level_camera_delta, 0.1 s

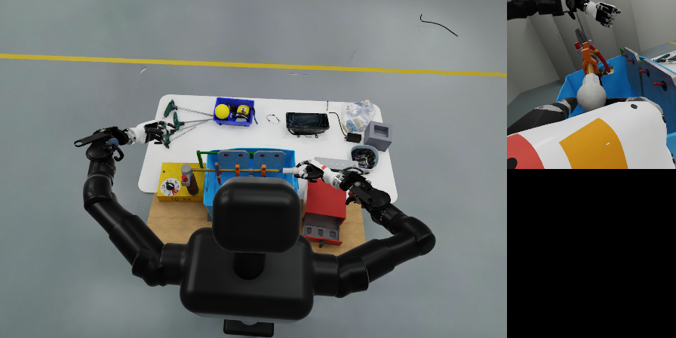R 176 1033 582, -100 0 4, 4 35 94, 29, tips -40 126 185, -43 176 203, -47 126 145, -65 132 133, -87 137 128. L -289 947 719, 98 0 20, -18 53 83, 30, tips 36 105 197, 39 171 208, 41 119 149, 61 124 139, 84 127 136. Camera 1284, 1 87 50, 100 -2 0

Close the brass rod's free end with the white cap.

R497500501500500500471t500500500l500500500 L500500500500500500505i500500500
